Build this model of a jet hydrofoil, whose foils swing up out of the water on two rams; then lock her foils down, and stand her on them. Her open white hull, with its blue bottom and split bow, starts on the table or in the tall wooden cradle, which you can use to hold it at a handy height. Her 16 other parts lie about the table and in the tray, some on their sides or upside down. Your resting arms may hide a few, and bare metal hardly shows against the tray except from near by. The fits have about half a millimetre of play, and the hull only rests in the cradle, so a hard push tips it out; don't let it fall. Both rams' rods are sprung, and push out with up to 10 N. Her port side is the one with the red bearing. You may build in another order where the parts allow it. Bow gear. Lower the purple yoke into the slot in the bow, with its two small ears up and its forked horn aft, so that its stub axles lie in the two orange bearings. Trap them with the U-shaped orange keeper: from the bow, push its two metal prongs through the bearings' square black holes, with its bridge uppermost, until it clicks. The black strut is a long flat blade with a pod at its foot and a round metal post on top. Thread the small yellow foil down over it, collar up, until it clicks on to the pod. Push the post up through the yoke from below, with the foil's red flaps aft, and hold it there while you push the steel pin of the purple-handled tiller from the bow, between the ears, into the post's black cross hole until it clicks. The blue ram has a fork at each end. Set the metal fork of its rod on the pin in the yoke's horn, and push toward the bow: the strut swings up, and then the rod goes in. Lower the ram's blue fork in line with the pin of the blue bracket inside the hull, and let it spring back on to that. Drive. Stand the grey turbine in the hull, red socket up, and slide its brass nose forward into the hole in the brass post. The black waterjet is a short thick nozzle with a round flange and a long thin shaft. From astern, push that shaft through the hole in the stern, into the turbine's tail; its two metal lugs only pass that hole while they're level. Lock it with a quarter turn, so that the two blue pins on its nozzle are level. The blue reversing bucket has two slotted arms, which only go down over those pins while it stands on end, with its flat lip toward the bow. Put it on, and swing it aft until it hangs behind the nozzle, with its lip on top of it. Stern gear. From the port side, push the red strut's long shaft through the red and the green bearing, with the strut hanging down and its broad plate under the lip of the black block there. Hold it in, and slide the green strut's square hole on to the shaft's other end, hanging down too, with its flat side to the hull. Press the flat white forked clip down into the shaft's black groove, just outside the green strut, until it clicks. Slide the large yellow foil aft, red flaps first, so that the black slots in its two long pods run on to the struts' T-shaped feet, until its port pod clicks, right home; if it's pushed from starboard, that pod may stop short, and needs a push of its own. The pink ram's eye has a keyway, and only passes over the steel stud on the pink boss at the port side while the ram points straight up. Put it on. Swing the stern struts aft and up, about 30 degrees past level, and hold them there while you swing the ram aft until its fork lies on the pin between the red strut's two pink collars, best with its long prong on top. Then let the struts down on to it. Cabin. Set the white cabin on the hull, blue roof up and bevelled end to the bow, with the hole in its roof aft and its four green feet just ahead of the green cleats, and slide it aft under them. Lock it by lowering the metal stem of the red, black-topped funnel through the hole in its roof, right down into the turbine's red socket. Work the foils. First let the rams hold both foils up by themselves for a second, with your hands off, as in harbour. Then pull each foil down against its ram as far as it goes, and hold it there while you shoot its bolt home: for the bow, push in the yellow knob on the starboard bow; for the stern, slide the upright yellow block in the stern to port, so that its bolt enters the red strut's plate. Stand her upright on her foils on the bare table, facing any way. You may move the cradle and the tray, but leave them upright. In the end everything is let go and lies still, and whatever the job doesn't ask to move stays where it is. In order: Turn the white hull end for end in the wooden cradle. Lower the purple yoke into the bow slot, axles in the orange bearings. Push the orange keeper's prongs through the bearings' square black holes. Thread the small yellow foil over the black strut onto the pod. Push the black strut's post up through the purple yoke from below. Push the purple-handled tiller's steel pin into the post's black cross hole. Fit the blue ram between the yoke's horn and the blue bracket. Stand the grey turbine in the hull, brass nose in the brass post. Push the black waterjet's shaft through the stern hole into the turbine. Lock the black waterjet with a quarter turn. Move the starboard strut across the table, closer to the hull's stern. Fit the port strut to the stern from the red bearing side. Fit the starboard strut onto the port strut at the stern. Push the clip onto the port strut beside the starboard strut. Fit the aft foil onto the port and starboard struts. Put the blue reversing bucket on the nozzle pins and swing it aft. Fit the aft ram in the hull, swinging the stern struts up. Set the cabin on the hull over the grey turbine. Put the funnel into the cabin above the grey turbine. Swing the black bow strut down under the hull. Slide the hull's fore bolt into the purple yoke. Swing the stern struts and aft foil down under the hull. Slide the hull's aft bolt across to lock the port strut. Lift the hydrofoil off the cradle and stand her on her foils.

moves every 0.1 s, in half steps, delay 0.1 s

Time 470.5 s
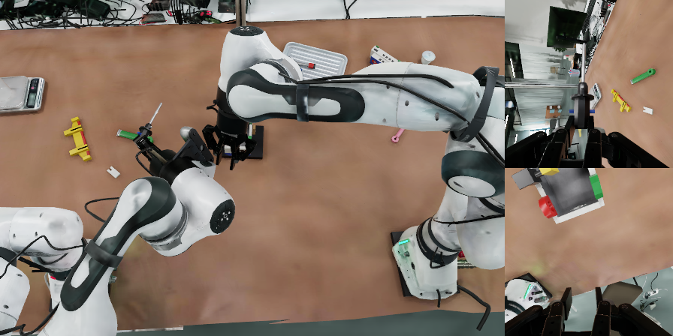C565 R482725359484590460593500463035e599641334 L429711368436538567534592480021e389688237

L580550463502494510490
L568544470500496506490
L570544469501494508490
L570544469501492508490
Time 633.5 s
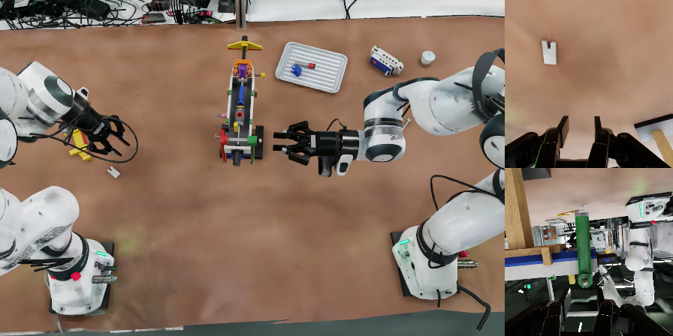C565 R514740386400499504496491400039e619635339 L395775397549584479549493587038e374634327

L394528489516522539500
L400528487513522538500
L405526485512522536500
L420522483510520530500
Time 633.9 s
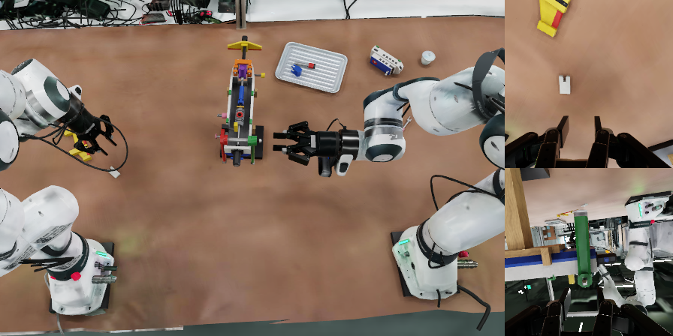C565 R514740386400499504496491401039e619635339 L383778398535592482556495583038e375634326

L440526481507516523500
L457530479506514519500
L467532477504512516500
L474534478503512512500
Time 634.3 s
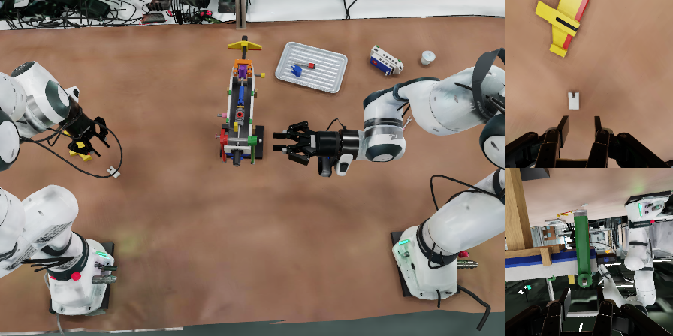C565 R514740386400499504496490401039e619635339 L377781398527595484559496580038e375634326

L476534479500510511500
L480534482499510509500
L482534483501510508500
L485536484500510506500
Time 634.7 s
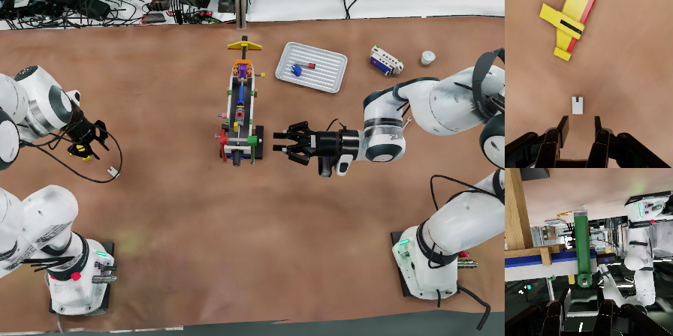C565 R514740386400499504496490401039e619635339 L376783397524596485560498580038e375634327

L485530484500510506500
L486524486500510506500
L485518489500510506500
L485516489500510506500
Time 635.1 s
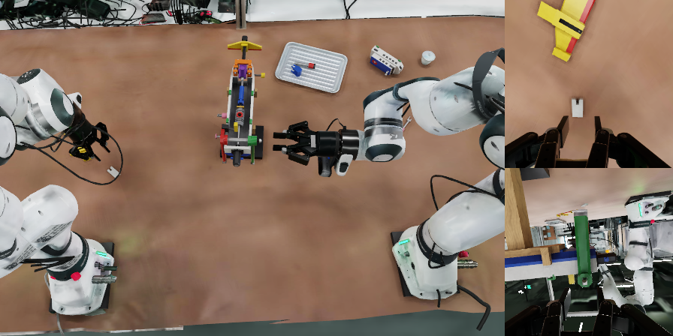C565 R514740386400499504496491401039e619635339 L376786397523596485560498580038e373634328

L484514487500510506500
L484514487500510504500
L484514487500510504500
L484514487500510504500
L484514487500510504500
L486514486500510504500
L487512490500508504500
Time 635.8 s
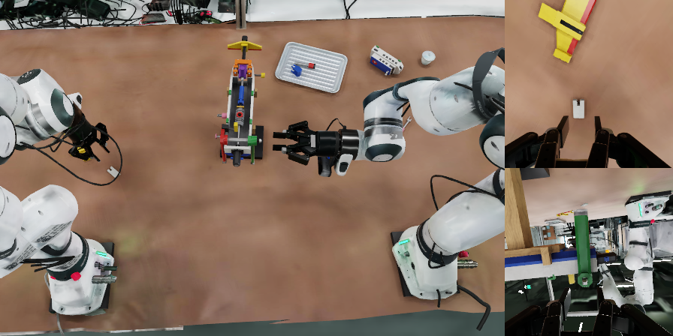C565 R514740386400499504496491401039e619635339 L375786397522596485561498579038e373634329

L493510492501506502500
L494506496
L494506496
L494504496
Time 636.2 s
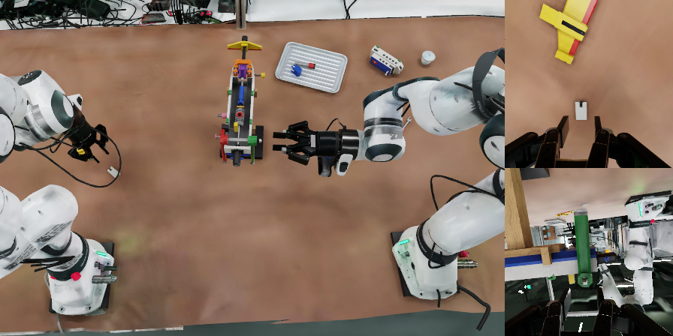C565 R514740386400499504496491401039e619635339 L375787396522596484562499579038e372634329

L494504496
L494504496
L494504496
L494504496
L494504496
L497504497
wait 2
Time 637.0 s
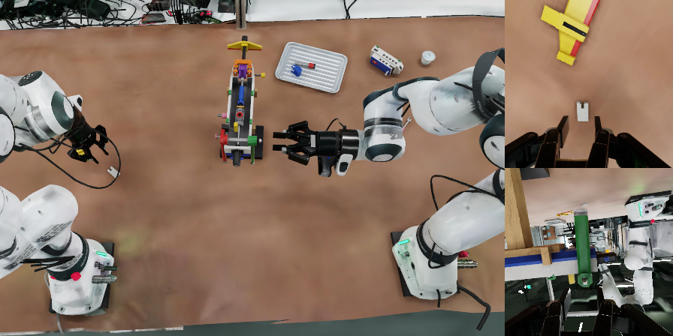C565 R514740386400499504496491401039e619635339 L374787395521597484563499578038e372634329

hold
hold
L503520497500500500512
L507540491500498500512
L507538491500498500511
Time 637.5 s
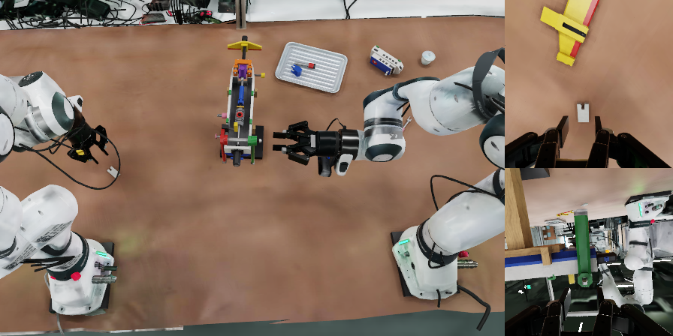C565 R514740386400499504496491401039e619635339 L374788395520597485564499577044e371635330

L513546488
L514544492497494499500
L515542494497492499500
L516538496497492499500
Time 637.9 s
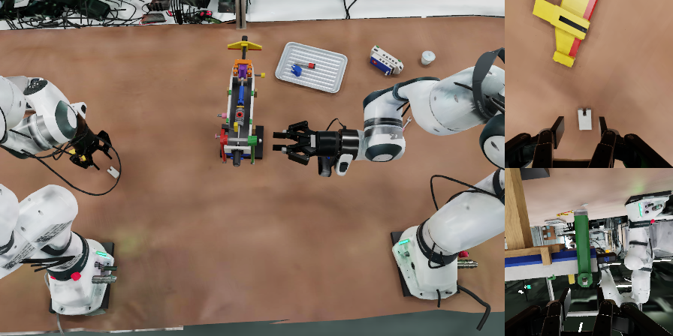C565 R514740386400499504496491401039e619635339 L374795394520597485565499576049e366636335

L512532497498492501500
L507526497498494501500
L505520496498494501500
L503518497498494501500
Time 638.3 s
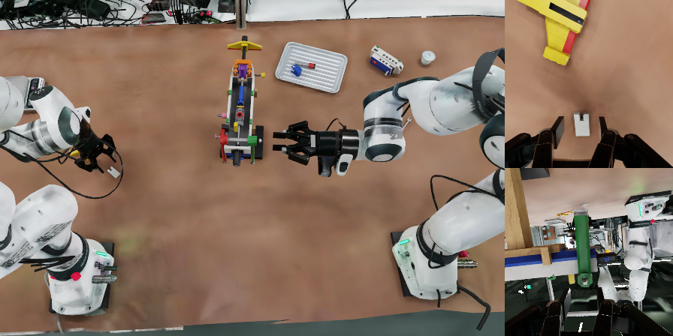C565 R514740386400499504496491401039e619635339 L376800393521597485564498576049e360638340

L503518497499494503500
L505518496499494503500
L505514496499494503500
L507508495497494503500
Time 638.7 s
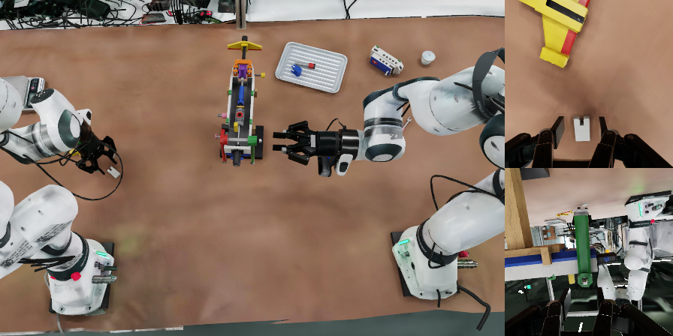C565 R514740386400499504496491401039e619635339 L376802393521597485564498576049e357639343

L506504498497494503500
L504500498497494503500
L503498501499494503500
L501498502499494503500
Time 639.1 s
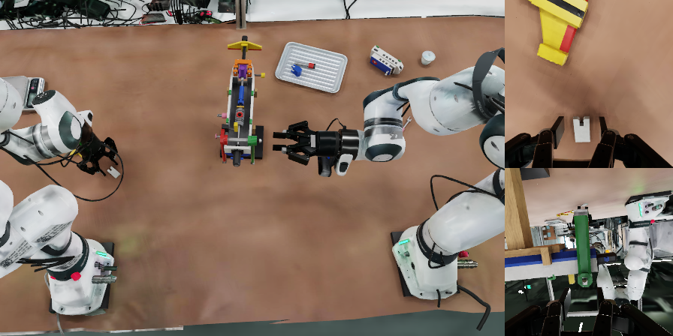C565 R514740386400499504496490401039e619635339 L377803392521596485564498577049e357640344

L501498502499494503500
L501498502499494503500
L501498502499494503500
L501498502499494503500
L501498502499494503500
L503498501
hold
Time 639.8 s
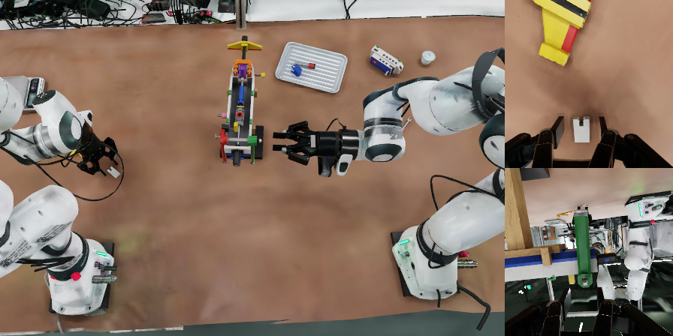C565 R514740386400499504496490401039e619635339 L377803392521597485563499578049e357640344

L500498500501500502460
L498498501500500500460
L498498501500500500460
L497498499498500501467
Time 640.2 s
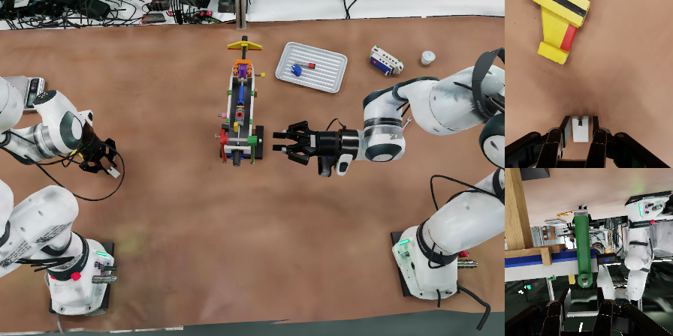C565 R514740386400499504496490401039e619635339 L377803393521597485562499578027e357640344

L497498499498500501478
L497498499498500501478
L497498499498500501478
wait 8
R500482526498504501500 L497494499
R501464549496508500500 L497488499
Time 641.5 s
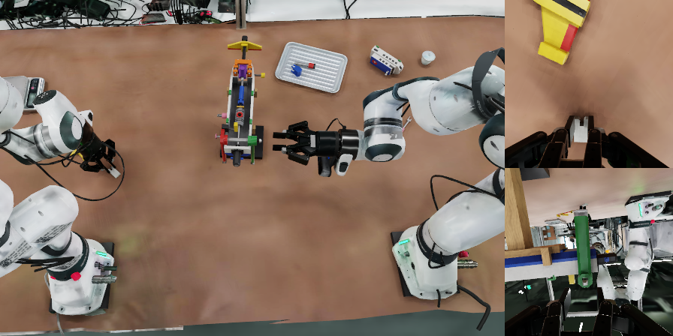C565 R514740386400499504496490401039e619635339 L377803393521597485562499578021e357640344

R501448571494512500500 L497484499
R506452562496512502500 L497484499
R509442565496514502500 L497472499
R515434567496516502500 L497462499
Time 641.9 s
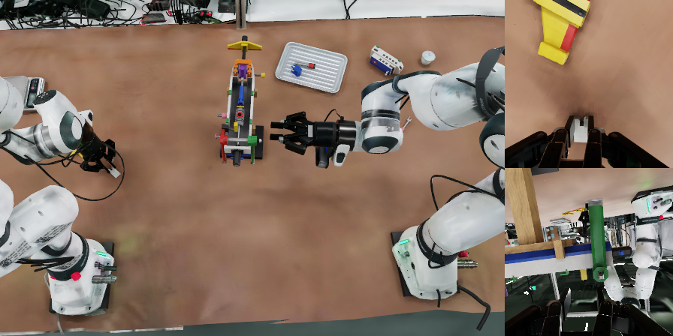C565 R512736394400500507493488401039e620635339 L377803393521597485562499578021e357640343

R516426578494518502500 L497452499
R516434560497514503500 L495456498
R516422576495518504500 L497420499
R516414593493520505500 L502386499497502499490
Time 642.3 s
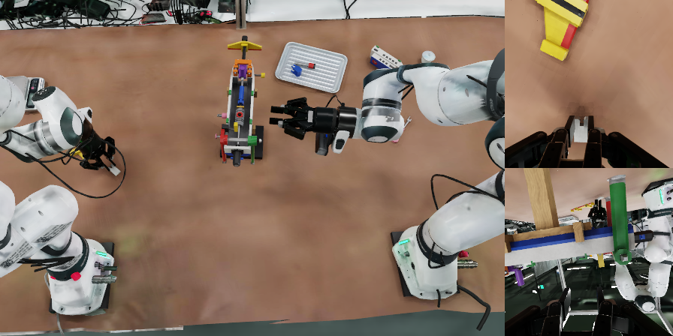C565 R512730403401501512488486402039e622635337 L378799393521596485561499579021e362638339

R516400614491524506500 L534370514492500490490
R515390626491526506500 L560368530488498486490
R513388628491528506500 L589380544485494478490
R513388627490528506500 L612396552480492472490
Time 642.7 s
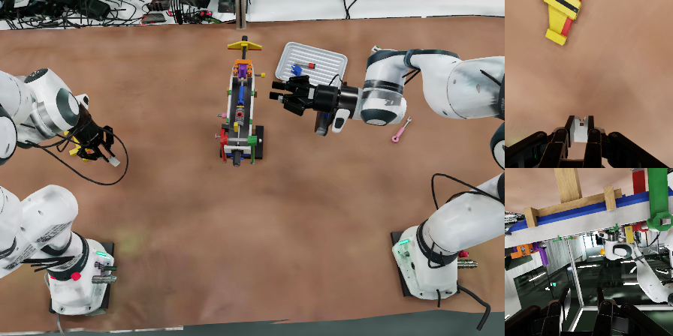C565 R512719419402501521479483404039e623634335 L383784396526594480560500580021e374634329

R506402610491524506500 L614414551479490470490
R497418594491520506500 L608428549479490470490
R493432583493518505500 L604438544480488467490
R494454559493514505500 L580456532485492474490
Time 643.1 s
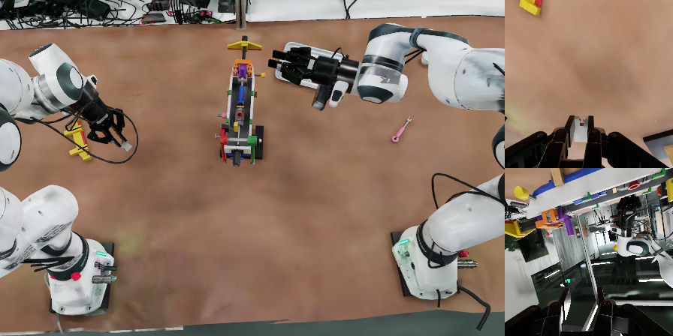C565 R512706435405501530470480407039e624634335 L396771402536590473557502582021e375634328

R479474545495510504500 L579456530485492474490
R465490536495506504500 L583450533482492473490
R449500534495506504500 L593440538482490471490
R455502527495504504500 L577448531486492476490
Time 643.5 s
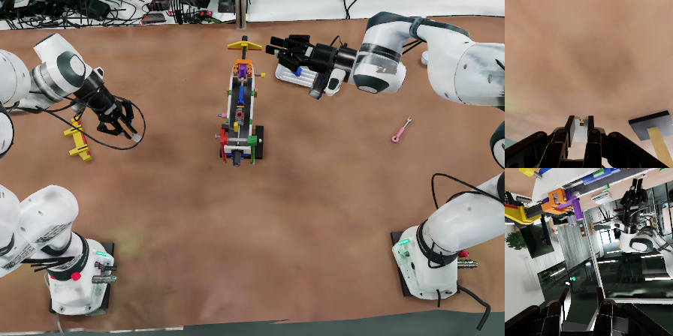C565 R509701440406501534467479408039e623634336 L405766406545584469554502584021e370635333

R468502522497504503500 L581446534485492474490
R484500515 L583444533483492474490
R495496513499506503500 L593436538480492472490
R499494509499506503500 L576446532484494476490
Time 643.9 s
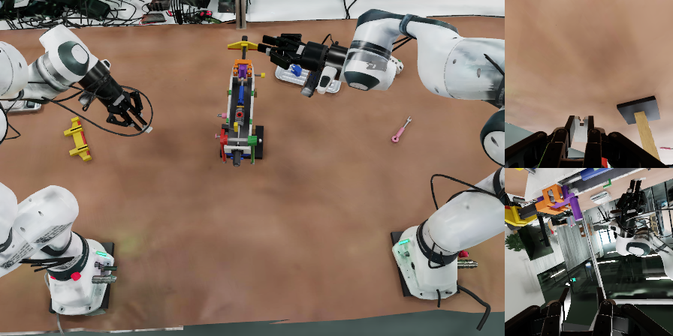C565 R505702442406501533467477408039e621635340 L414760411553578466550503586021e367637338

R500492506499506503500 L579442535485494474490
R500494506 L582440536482492473490
R500494504 L591432538482492471490
R500492504 L575442530485494474490
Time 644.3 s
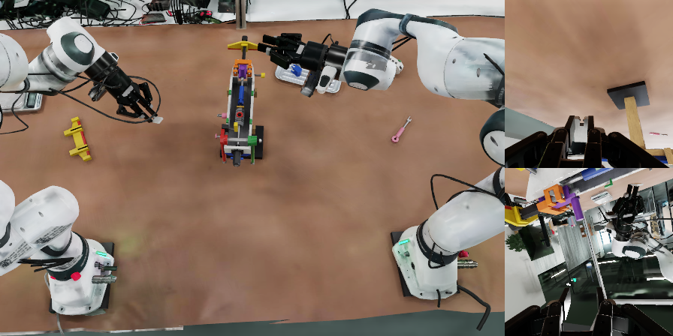C565 R505702443406501534467477408039e621635340 L424755415560571463548505588021e362639343

R500492504 L576438534485494474490
R500492504 L579434535482494473490
R500492504 L587426538482492471490
R500492504 L571436531485494474490
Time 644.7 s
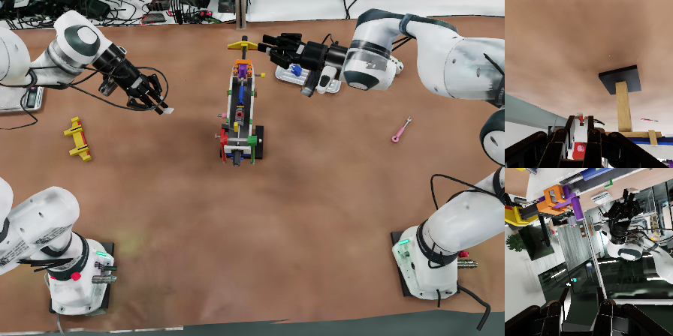C565 R505702443406501534467477409039e621635340 L433749419567564462545507589021e359642348

R499494503 L574436533483494474490e465532547
R499496503 L577432536482494473490e464536549
L586422541481492469490
L570432534485494474490
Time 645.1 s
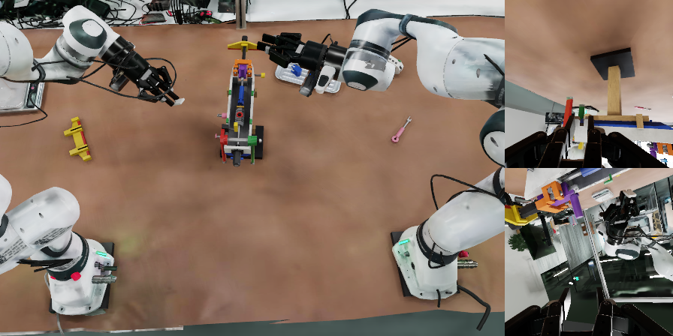C565 R504701443406501535466475409039e620635340 L442744423573556460542509590021e356645353

L571432536484494472490
L573428537482494473490
L583420540481494469490
L567430533485496474490
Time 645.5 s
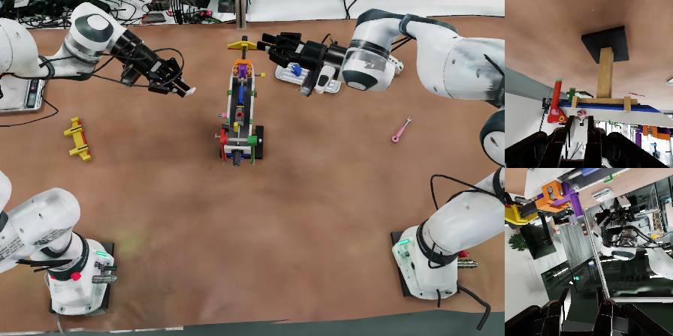C565 R504701444406501535465476409039e620635340 L451738428579547460540511591021e354649359

L568426535485496474490
L572424538484494472490
L580416543481492469490
L564428534485494474490
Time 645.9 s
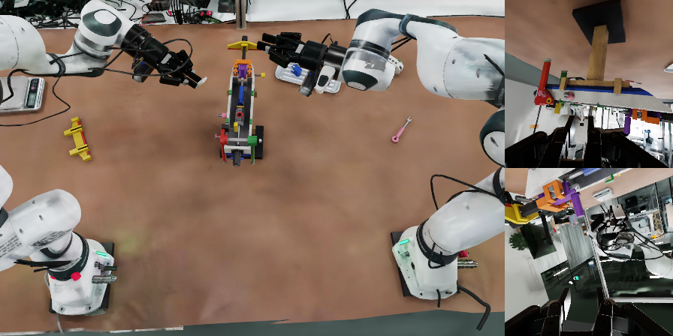C565 R504701444407500536465476409039e620635340 L460732432583538459538514591021e353653364

L565428538485494474490
L569424543484492472490
L578416548483492470490
L564428541488492475490
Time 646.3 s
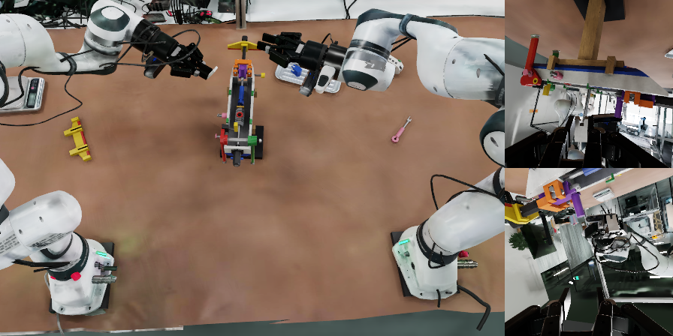C565 R504701444407500536465477409039e620635340 L469726435587528459537517591021e354658369

L566428545487492473490
L566428546485492474490
L565424547485490474490
L562428546488492475490
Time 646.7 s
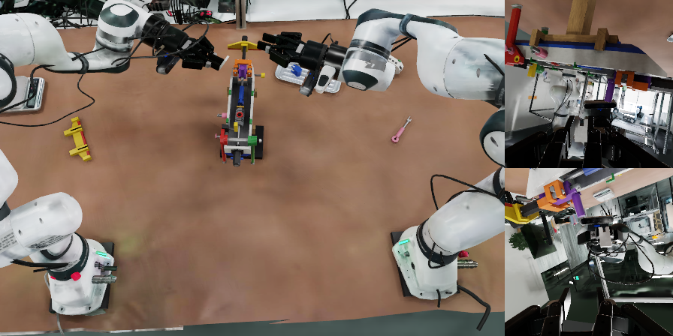C565 R505701444407500536465477409039e620635340 L478720439590518460536520591021e356662374

L553432541488492477490
L544438538489492479490
L536442535490492480490
L528446532492494481490
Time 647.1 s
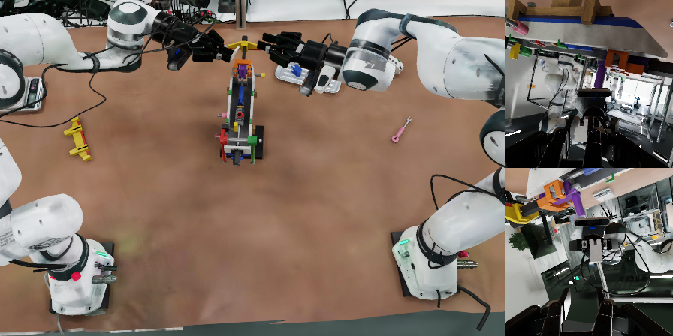C565 R505701444407500536465477409039e620635340 L485716443592511462535522591021e358666377

L525448529493494483490
L522448528494494485490
L522448528494494485490
L521448526496494484490
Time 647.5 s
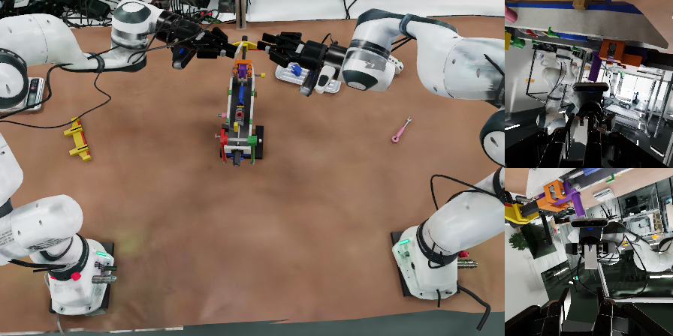C565 R505701444407500536465477409039e620635340 L488714445592507463535524591021e359668379

L519450525496494484490
L515454522497496486490
L510458520497496488490
L508460519497496488490
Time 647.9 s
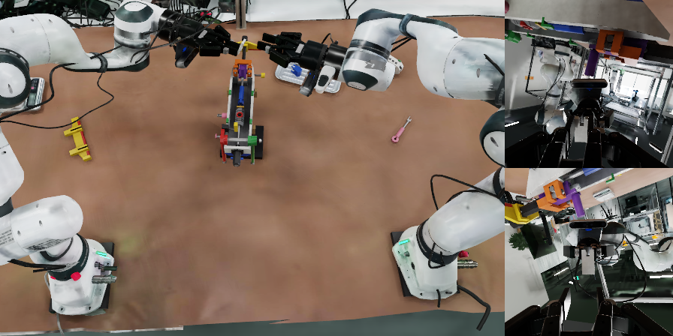C565 R505701444407500536465477409039e620635340 L490712445593505463535524591021e359669380

L506460519497496488490
L505460517497496488490
L505460517497496488490
L505460517498496490490
L505460517498496490490
L507460517498496490490
L507460517498496490490
L506460515498496490490
L507460517498496490490
L507460517498496490490
L505462517498496490490
L505462517498496490490
L504462516498496490490
L504462516498496490490
L504462516498496490490
R487512499503500503500 L504462516498496490490
R473526498505502507500 L504462516498496490490
R475526497505500507500 L503466514498496490490
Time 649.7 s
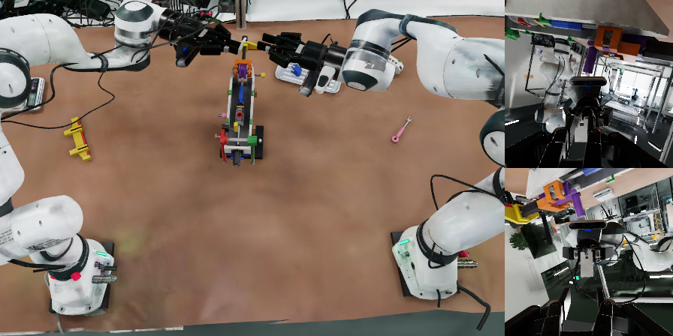C565 R504702444407500536465477409039e620635340 L491711446593504464534524591021e359670380

R465530504503500507500 L502476510499498492490
R463526511502500506500 L499488507
R460520514502500506500 L497494503
R457510517 L496496502
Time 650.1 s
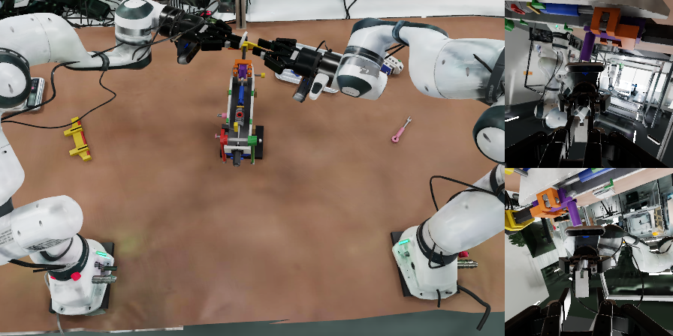C565 R501706442407497537465477409039e618636343 L491708448594501465534523591021e359670380

R458504519 L498496501
R462500522 L497496499
R469498519 L497494499
R471500518 L497496499
